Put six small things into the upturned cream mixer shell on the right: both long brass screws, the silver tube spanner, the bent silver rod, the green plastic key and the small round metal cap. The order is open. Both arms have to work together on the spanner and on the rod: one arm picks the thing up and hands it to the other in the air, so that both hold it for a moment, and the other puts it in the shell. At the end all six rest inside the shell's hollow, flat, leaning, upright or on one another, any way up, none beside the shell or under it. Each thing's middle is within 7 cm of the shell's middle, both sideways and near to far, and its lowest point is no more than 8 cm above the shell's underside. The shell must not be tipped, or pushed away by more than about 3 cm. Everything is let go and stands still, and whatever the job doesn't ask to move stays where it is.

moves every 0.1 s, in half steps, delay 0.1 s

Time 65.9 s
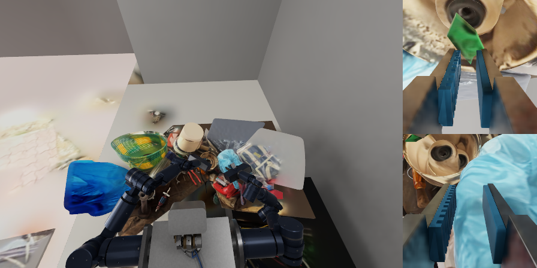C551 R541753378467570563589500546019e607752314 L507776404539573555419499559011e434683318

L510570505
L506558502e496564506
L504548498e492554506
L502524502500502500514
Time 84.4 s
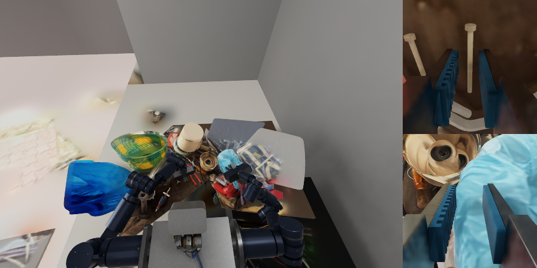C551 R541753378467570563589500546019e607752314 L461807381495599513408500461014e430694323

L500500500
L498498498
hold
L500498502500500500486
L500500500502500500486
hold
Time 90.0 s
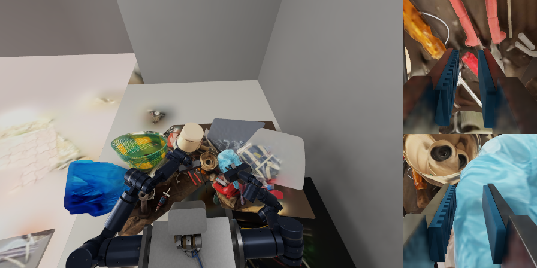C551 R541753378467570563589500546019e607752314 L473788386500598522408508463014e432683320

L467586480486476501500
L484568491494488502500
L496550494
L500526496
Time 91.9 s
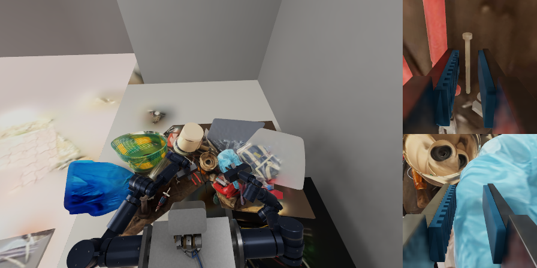C551 R541753378467570563589500546019e607752314 L469805383498599515412505452013e430700322

L500500500
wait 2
L498500498
L496500498
L496500498
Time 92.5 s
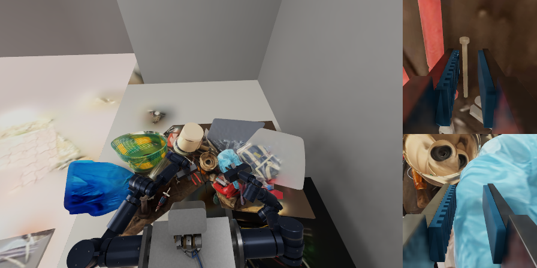C551 R541753378467570563589500546019e607752314 L468806383498599515412505452013e430700322

L498500500
hold
L498504500
hold
L500502500
L500504500
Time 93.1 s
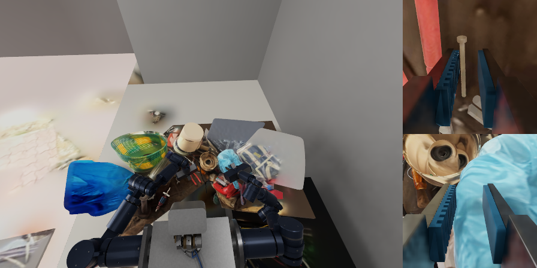C551 R541753378467570563589500546019e607752314 L468806383498599515412505452013e429700323

L500504500e490510503
Le490510503
L500504498
hold
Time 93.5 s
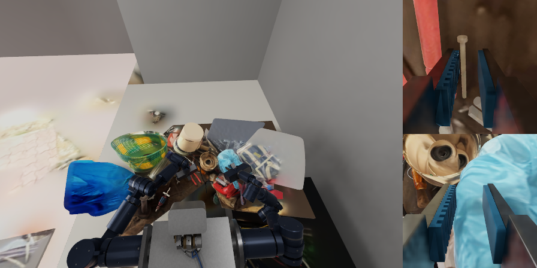C551 R541753378467570563589500546019e607752314 L468807383498599515412505452013e428702323

L500502500
L500502500
L500504498
hold
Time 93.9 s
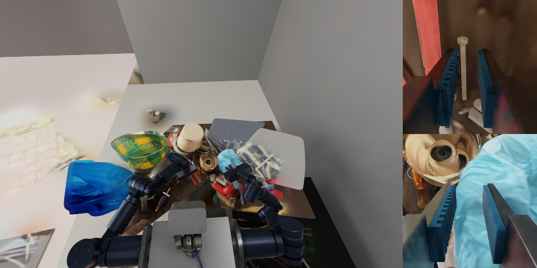C551 R541753378467570563589500546019e607752314 L468807383498599515412505452013e428702323

hold
hold
L500498500
L500496500
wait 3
L500500500500500500488
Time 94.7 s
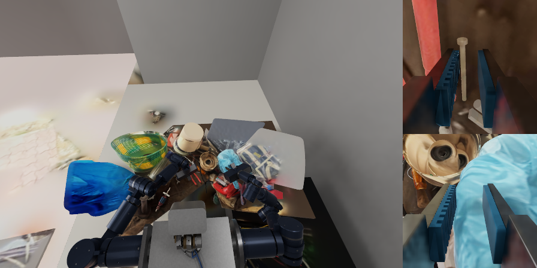C551 R541753378467570563589500546019e607752314 L468807383498599515412505452013e428702323

L500500500500498500488
hold
hold
L500486500
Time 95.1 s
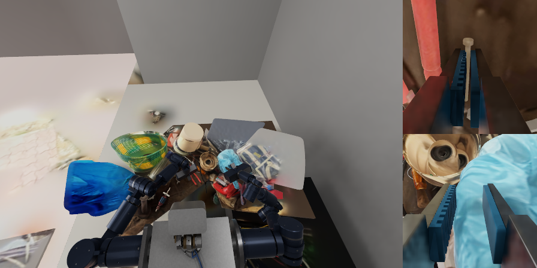C551 R541753378467570563589500546019e607752314 L468807383498599515413505452004e428701323

L500472500
L500480502
L500494502
hold
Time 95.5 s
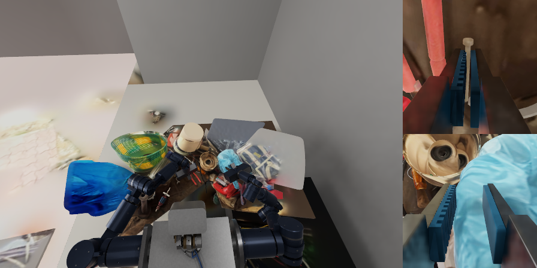C551 R541753378467570563589500546019e607752314 L468804383497599515413505452004e428697323

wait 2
L502478500500502498498
L502456502
L519438515508528500498
L541428524518552501498
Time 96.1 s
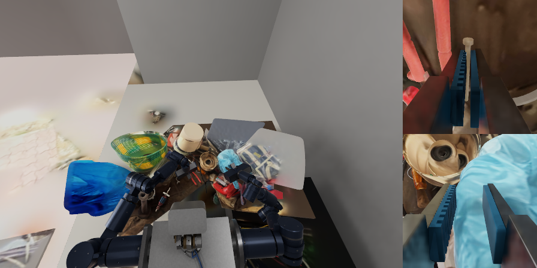C551 R541753378467570563589500546019e607752314 L469798383499599516410506457004e427692324

L552426531524562505498
L558430535528570509498
L564434537532566508498
L568438538534558506498
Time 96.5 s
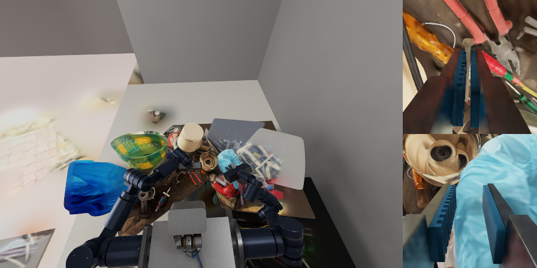C551 R541753378467570563589500546019e607752314 L482781391508593535401504511004e428681322

L582444542538546500498
L590452543538536492498
L582474538533522490498
L572494536529512488498
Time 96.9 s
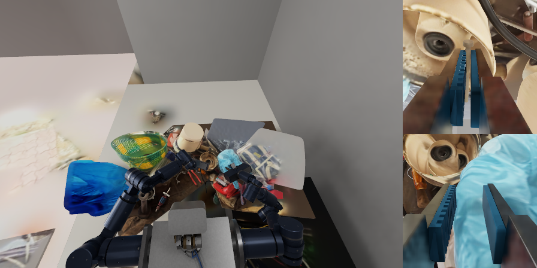C551 R541753378467570563589500546019e607752314 L498771399522582553407500537004e431678319

L551524523519508491498
L529550514508504496498
L516564509
L510574505
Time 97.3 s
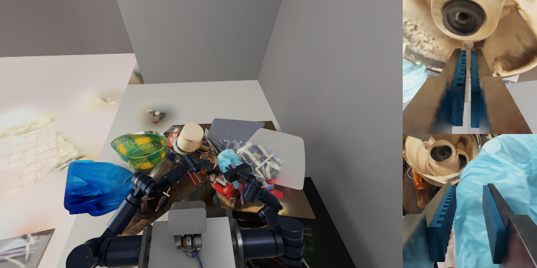C551 R541753378467570563589500546019e607752314 L507777404528573562409500542004e436689317

L508560504
L504548498
L502524498
L500508498
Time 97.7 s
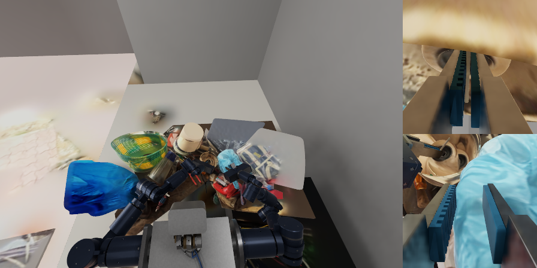C551 R541753378467570563589500546019e607752314 L508789405529574561409500542004e437703316

hold
hold
hold
hold
L500500500500500500514
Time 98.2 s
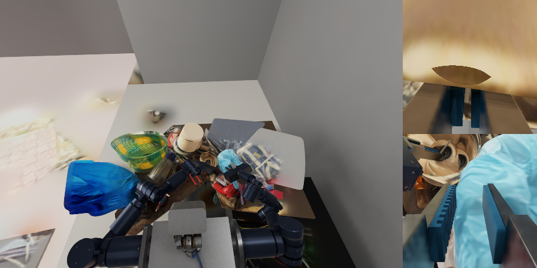C551 R541753378467570563589500546019e607752314 L509789405529573561409500542004e437703316

L500500500500500500510
hold
hold
hold
